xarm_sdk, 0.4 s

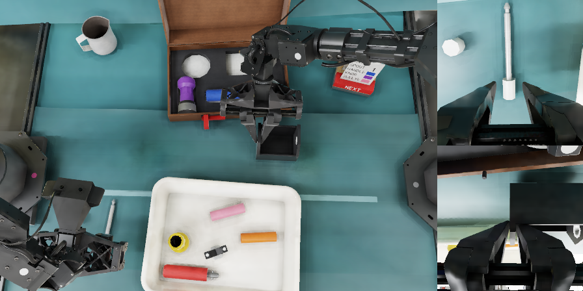R 91 -72 59, -51 0 -86, -4 -100 2, 6. L -126 234 61, 21 -3 -98, -11 -99 1, 30. Camera -159 -11 792, 30 3 -95, 2 -100 -2
right.set_servo_cartesian([91.5, -72.1, 59.1, 178.6, 30.5, -3.2])
right.set_gripper_position(73)
left.set_servo_cartesian([-125.5, 233.6, 61.4, 179.4, -12.3, -6.2])
left.set_gripper_position(364)

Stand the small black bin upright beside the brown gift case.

right.set_servo_cartesian([93.4, -70.7, 49.3, 179.3, 30.0, -2.9])
right.set_gripper_position(0)
left.set_gripper_position(346)
